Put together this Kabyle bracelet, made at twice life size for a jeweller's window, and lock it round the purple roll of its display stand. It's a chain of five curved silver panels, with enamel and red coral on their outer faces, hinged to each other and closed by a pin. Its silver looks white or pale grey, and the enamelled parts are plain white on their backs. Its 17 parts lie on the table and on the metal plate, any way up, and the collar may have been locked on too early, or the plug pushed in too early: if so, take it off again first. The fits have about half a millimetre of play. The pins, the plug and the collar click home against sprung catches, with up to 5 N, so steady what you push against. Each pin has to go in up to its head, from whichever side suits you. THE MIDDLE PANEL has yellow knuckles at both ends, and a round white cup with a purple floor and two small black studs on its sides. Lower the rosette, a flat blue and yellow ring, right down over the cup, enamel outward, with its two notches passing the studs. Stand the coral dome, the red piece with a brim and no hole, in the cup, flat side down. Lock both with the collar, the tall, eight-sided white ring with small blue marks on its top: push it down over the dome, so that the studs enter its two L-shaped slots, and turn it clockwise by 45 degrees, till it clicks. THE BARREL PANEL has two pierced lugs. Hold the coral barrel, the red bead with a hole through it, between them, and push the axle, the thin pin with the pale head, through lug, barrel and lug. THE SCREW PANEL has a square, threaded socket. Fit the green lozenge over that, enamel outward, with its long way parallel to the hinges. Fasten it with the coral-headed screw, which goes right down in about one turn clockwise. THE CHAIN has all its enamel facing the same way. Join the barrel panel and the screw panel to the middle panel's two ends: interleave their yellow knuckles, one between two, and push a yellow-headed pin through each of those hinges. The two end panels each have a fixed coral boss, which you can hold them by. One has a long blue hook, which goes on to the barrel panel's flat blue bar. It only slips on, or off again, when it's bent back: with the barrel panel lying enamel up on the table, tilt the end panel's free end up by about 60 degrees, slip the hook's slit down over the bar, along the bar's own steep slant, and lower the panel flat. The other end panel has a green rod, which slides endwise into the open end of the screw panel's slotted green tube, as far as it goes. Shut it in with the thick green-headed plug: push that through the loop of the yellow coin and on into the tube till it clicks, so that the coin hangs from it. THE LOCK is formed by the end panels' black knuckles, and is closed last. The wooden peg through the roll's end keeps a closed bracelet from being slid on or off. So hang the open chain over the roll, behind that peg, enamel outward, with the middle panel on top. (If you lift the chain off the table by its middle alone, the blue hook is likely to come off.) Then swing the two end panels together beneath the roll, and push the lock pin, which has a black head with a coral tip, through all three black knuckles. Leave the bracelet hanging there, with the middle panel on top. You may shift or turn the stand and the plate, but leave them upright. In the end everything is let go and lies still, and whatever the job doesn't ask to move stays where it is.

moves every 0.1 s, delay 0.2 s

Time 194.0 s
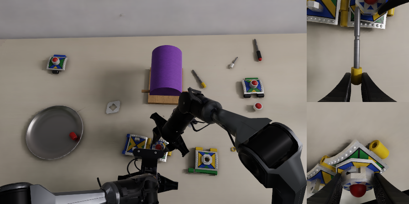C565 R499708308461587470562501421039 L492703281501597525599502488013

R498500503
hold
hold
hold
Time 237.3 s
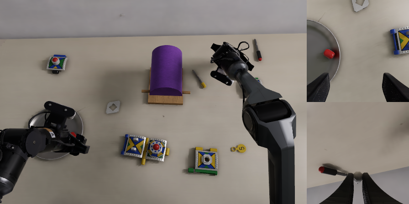C565 R571705394539577551421500561011 L437679308514594530595496469053

L491511514486480496493
L490512514486480497500
L490513513485479497500
L489513512485479497500
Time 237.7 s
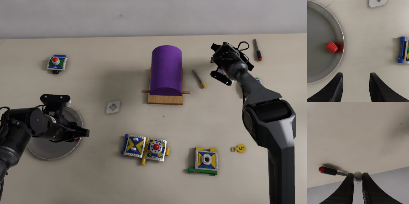C565 R571705394539577551421500561011 L434683313512598518599490491032

L489514511485479497500
L488515511486480498500
L488516510486480498500
L488517510486479498500
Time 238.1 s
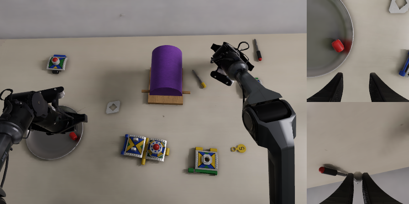C565 R571705394539577551421500561011 L430688317511599506598488516032

L488518509485479498500
L489517508486480499500
L490516506487483499500
L492513504489486499500
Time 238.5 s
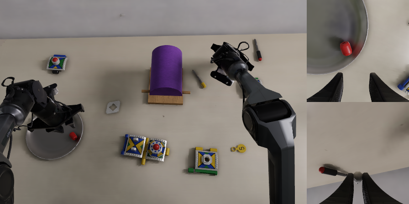C565 R571705394539577551421500561011 L426694321512599494591491540032

L495508502493491499500
L496506501494493500500
L497506501494493500500
L496506502494493500500
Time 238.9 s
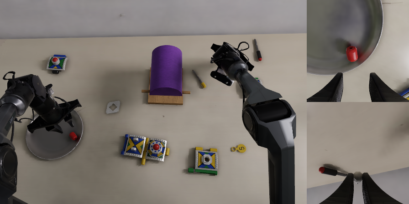C565 R571705394539577551421500561011 L424697322514598488586494551032

L495507501494493500500
L495507501494493500500
L496507501494493499500
L497504500495495499500
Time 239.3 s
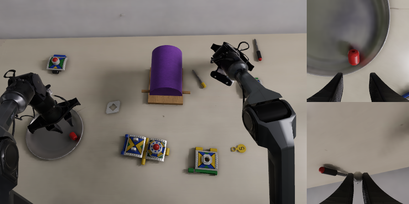C565 R571705394539577551421500561011 L422700323514598485582497558032

L499502500496498500500
hold
hold
hold
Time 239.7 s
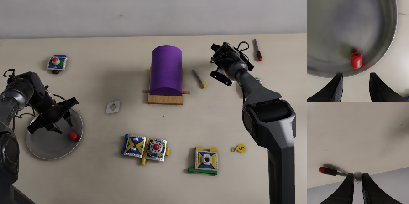C565 R571705394539577551421500561011 L421701324515597483579498561032

hold
hold
hold
hold
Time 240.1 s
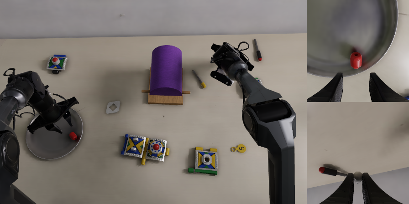C565 R571705394539577551421500561011 L421701323516597481579499561032

hold
hold
L502514497501499496500
L504528494502499493500
L506537492503499491500
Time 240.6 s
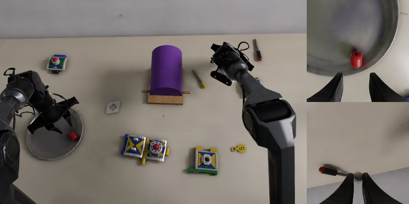C565 R571705394539577551421500561011 L421701323516597481579499561032

L506538493504498491500
L506529496503498494500
L505521497502499497500
L503512498
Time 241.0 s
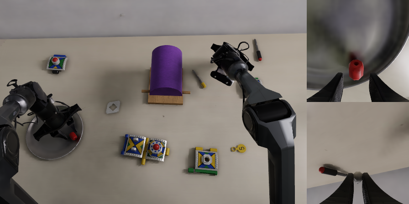C565 R571705394539577551421500561011 L423712321525595483578491562032

L502507498
L502504498
L502503498
L502503498501499499467
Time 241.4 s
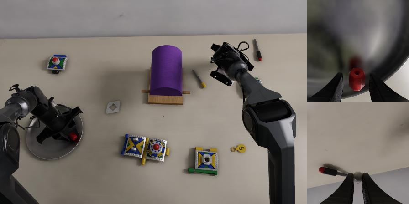C565 R571705394539577551421500561011 L423715321525595484578491562032

L502503498501499499467
L502502499500500499480
L501501498500500500481
L501501498500500500481
